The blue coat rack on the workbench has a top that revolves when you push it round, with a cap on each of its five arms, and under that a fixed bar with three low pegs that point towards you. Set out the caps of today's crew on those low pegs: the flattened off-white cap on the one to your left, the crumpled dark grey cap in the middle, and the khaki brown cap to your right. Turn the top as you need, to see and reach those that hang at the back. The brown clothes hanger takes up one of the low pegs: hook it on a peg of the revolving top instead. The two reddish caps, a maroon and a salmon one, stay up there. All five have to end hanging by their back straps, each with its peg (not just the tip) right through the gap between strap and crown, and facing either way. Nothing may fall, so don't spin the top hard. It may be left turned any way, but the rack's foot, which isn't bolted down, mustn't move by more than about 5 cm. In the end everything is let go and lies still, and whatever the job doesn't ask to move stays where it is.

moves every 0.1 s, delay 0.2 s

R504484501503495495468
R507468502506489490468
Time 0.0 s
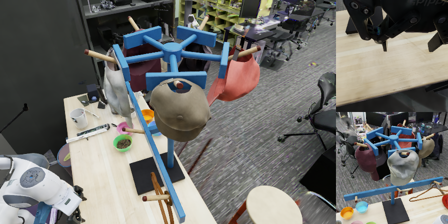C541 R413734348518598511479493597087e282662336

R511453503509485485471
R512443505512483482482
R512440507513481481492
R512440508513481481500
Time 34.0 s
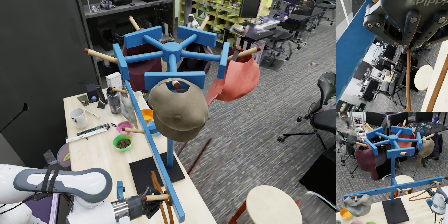C541 R504699350583531546505413549006e342650332

R500500500500500500493
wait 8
R494493498
R489487496
R482480493
R475475491
R465474488
R457473486
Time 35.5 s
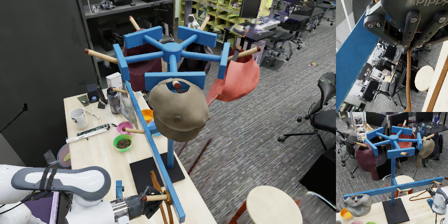C541 R503696349583531546505413549006e340650330

R451472485
R447471485
R445472485
R445473486
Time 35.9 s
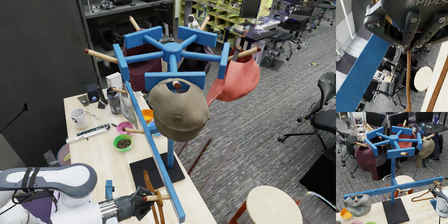C541 R495689344583532546506413549006e331650324

R455481492
R455482494
R453483495
R450482494
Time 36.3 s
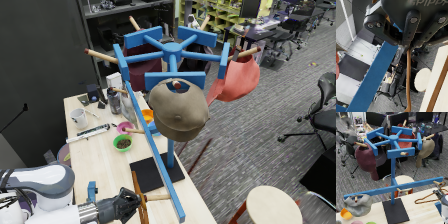C541 R483682339584531545506413548006e317652320

R446478495
R444476496
R443474498
R454481500
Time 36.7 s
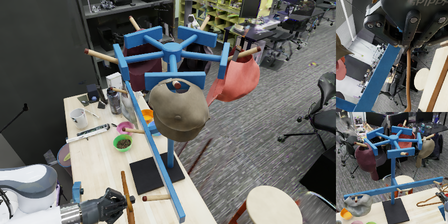C541 R473677336584531545506412548006e306654321

R452474511
R449466521
R448457534
R449451542497501500493
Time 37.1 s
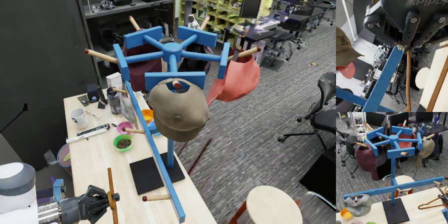C541 R461669336583530546505412547006e294658324

R452451547497502500493
R455453547497503500493
R457453546497503500493
R459452544497503500493
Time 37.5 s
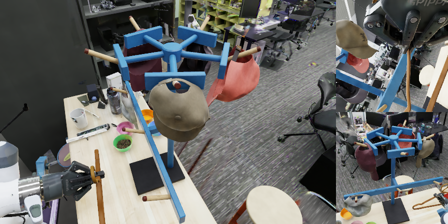C541 R449654349583530547505412547006e283662332

R460449543497503500493
R461448542497503499493
R462447542497504499493
R463447542497504500493
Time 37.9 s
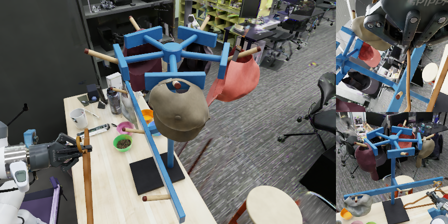C541 R438640364583530547505413548006e276665340

R464447542497504500493
R466446541497504500493
R474446541497505500493
R481445541497505499493
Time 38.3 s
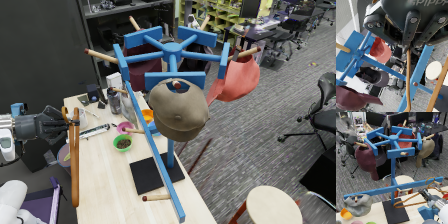C541 R427625379583531547505413549006e273667347

R497445540497505499493
R511445539497504500493
R526447536498504500493
R536448534498504500493
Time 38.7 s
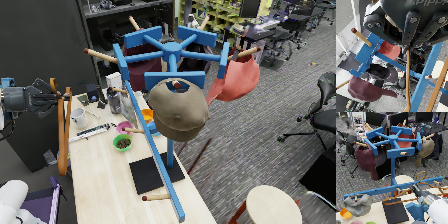C541 R420610393584530545505413550006e275666353

R542449533498503500493
R543448533498503500493
R531459522499503500493
R518470512
